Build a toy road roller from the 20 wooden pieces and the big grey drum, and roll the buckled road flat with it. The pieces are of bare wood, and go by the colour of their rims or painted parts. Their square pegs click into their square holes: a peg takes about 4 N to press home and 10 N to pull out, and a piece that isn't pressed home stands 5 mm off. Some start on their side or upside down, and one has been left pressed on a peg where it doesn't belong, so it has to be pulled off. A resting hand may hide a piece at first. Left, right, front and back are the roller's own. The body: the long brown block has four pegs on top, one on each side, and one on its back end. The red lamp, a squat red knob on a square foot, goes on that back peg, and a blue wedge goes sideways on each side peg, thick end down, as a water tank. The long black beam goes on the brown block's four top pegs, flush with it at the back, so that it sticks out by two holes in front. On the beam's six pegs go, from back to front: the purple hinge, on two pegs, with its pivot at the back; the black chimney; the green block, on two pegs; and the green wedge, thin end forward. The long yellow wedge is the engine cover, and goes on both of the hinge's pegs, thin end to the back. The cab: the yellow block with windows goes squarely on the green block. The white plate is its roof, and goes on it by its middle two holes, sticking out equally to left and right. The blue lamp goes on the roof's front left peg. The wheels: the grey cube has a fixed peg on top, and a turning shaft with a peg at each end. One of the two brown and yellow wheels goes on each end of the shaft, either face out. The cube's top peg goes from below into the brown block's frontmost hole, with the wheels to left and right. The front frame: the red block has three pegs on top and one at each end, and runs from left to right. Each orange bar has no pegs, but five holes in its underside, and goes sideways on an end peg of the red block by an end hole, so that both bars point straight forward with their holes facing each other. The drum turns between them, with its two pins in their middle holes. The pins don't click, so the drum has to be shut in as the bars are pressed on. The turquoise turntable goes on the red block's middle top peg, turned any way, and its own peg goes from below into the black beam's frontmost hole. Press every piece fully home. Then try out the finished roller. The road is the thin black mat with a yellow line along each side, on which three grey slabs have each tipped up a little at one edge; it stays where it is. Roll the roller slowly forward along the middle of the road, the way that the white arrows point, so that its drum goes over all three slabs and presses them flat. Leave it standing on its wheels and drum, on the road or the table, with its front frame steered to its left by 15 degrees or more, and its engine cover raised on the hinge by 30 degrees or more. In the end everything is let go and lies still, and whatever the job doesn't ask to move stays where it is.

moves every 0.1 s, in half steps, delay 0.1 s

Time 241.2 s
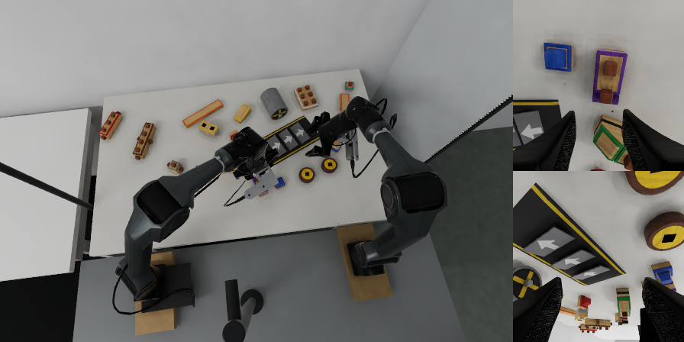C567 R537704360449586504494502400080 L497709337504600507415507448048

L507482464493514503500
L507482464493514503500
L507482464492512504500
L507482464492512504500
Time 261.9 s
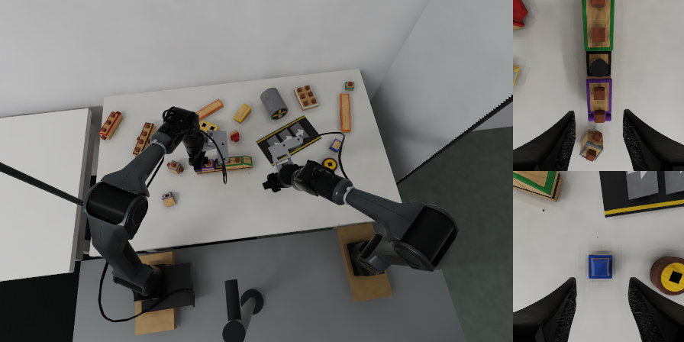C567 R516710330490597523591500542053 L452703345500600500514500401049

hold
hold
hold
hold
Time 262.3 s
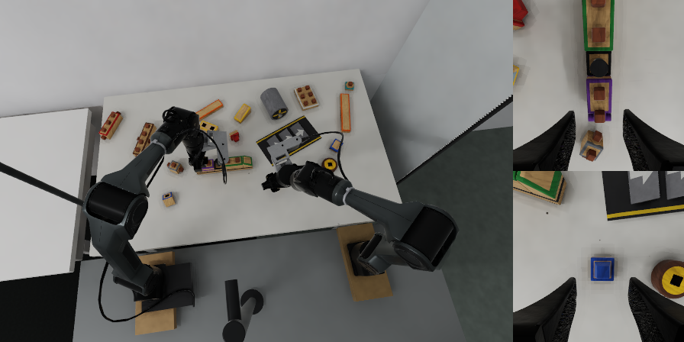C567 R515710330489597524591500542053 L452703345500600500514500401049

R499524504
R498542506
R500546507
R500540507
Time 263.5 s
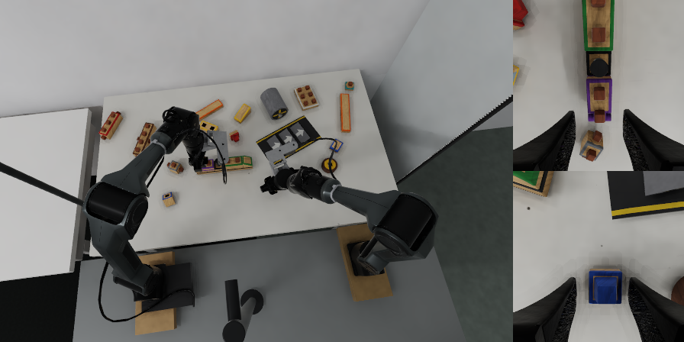C567 R514722332490597524590499543053 L452703345500600500514500401049

R505508503
R505506503
R505504503
R505502503
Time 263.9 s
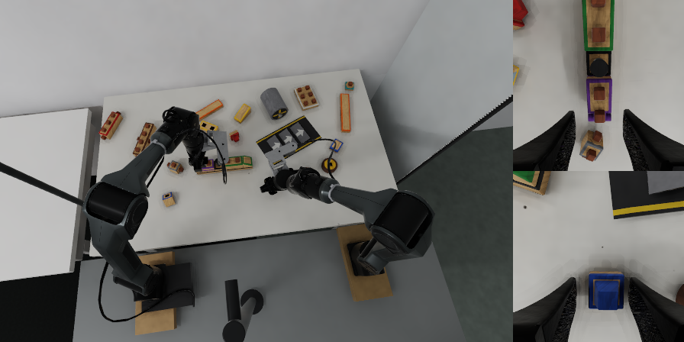C567 R514724332489597524590499543053 L452703345500600500514500401049

R506500502
R506500502
R506500502497504501460
R503500502497502501460
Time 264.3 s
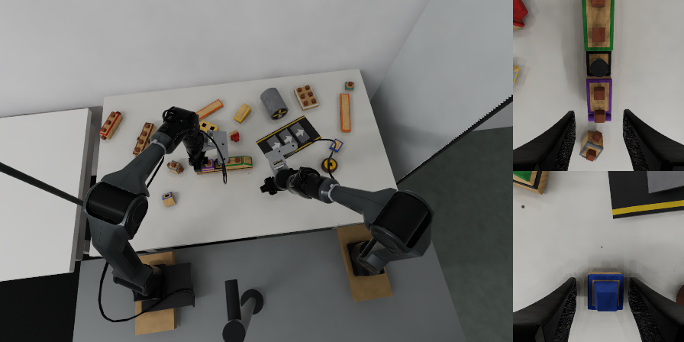C567 R515724333490597524591499542039 L452703345500600500514500401049

R502500501500502500462
R499500497500500500471
R499500497499500502471
R499500497500500500471
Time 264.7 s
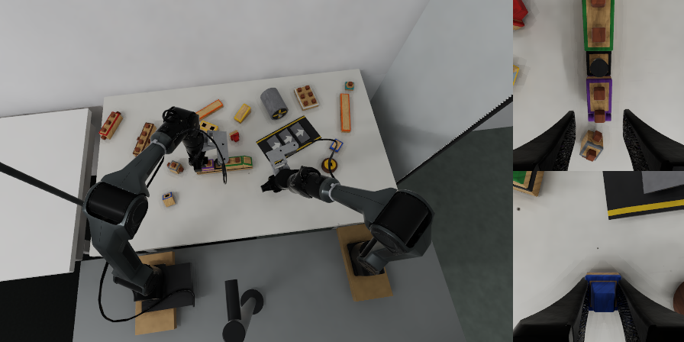C567 R515724333490597524591500541031 L452703345500600500514500401049

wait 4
R498466506
R498432513
R501426539503502499490
R503432564506502502490
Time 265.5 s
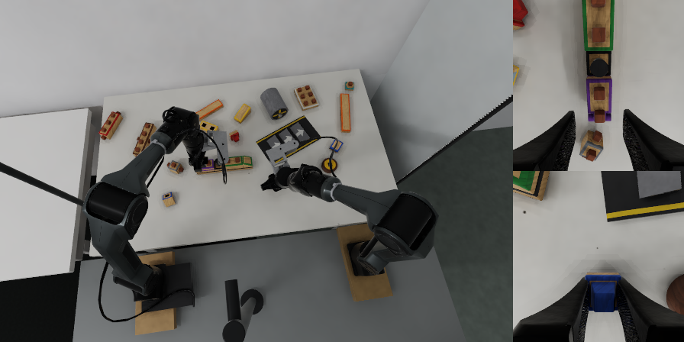C567 R515719334490597523591499541031 L452703345500600500514500401049

R507448577507504500490
R513460583508504498490
R516468585507504497490
R519474587507504497490
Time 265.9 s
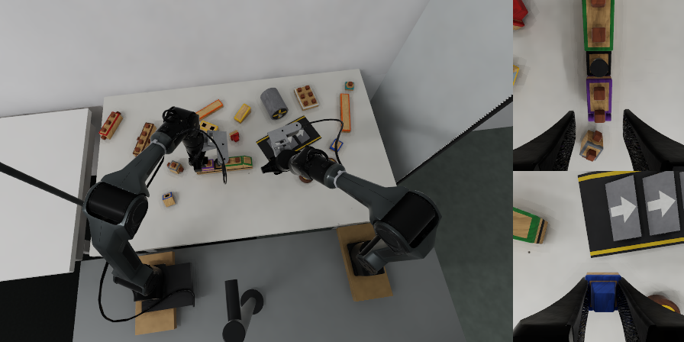C567 R515711346490596528592498539031 L452703345500600500514500401049

R524474588507502497490
R526474587508502498490
R529474584508502498490
R529474584508504498490
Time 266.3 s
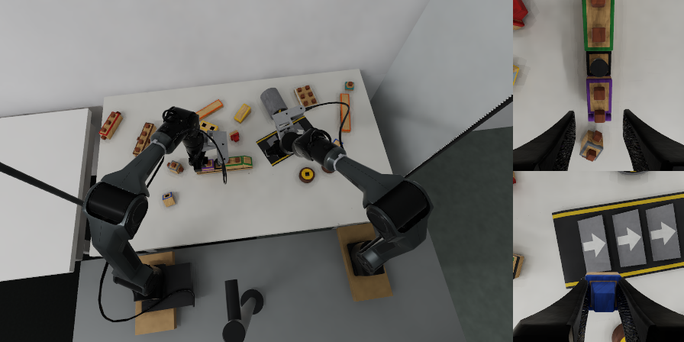C567 R520709361493595531592495538031 L452703345500600500514500401049

R532472586508504498490
R533472584510504499490
R536472584510504499490
R538472585510504499490
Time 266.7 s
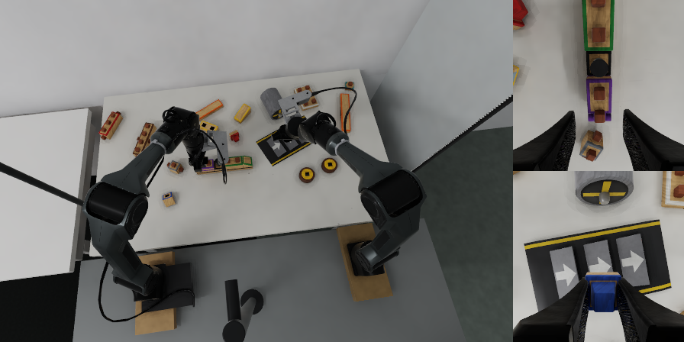C567 R525708372495594534593492536031 L452703345500600500514500401049

R536470584510504499490
R535474585510504499490
R534476587510504499490
R532476586510502499490
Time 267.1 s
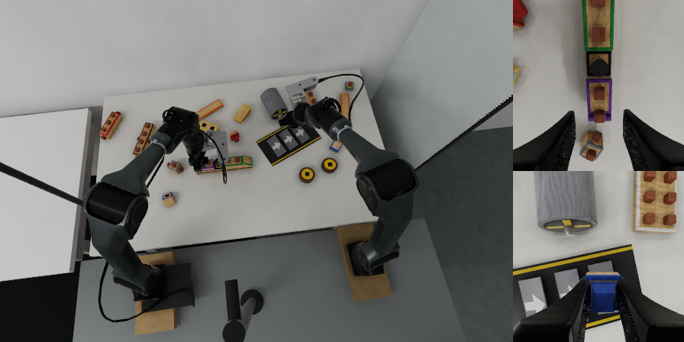C567 R530708385498593537593489534031 L452703345500600500514500401049

R528480588510502499490
R524482583510502499490
R520480575509502501490
R515476560509502501490
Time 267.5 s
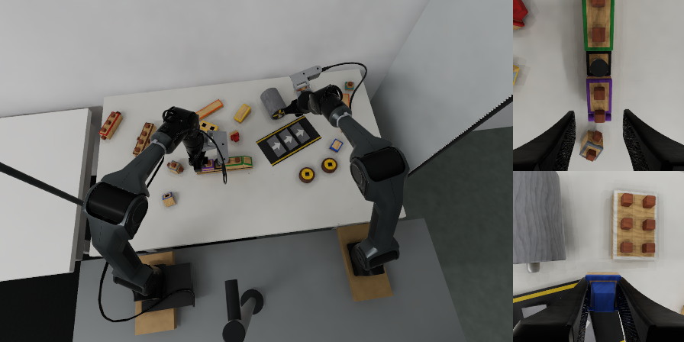C567 R535711398500592538593486533031 L452703345500600500514500401049

R512478547508502503490
R509480537509502504490
R508480532509502504490
R505476529511502505490
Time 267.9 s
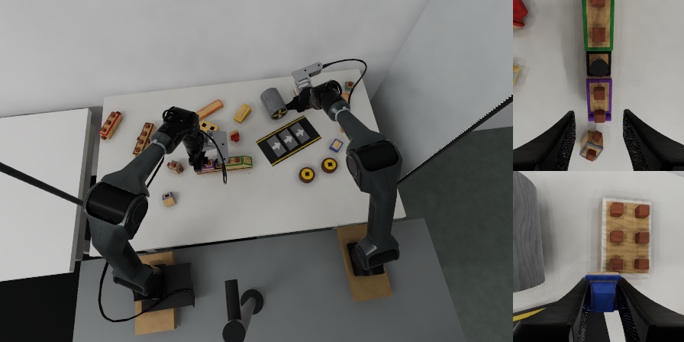C567 R537715403502593537593485533031 L452703345500600500514500401049

R502468533514502504490
R501462534514500504490
R501460534514500504490
R505466532514500504490
